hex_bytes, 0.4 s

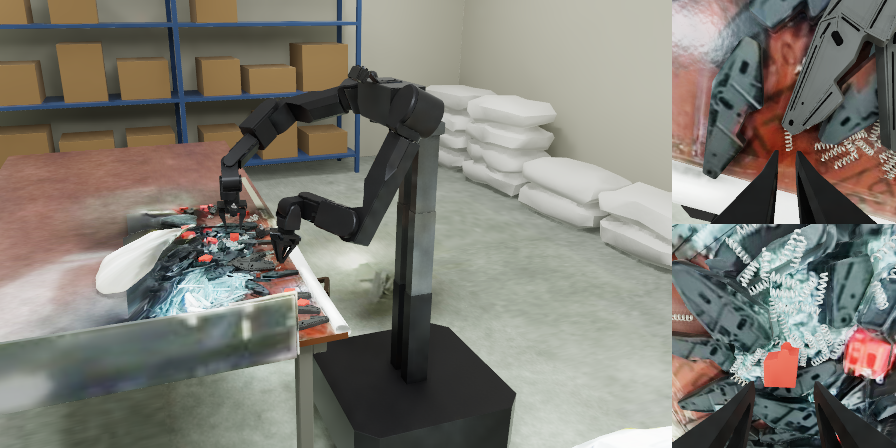R -363 728 1958, -1 100 -1, -98 -1 -22, 45. L -178 762 1756, -19 97 -13, -55 0 83, 14. Base. Camera 796, 0 34 94, 100 0 0

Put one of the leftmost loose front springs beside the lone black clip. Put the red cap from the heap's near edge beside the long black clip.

7BE80E85D7F27DD8558B47D582E81D7DC828830D99800800800
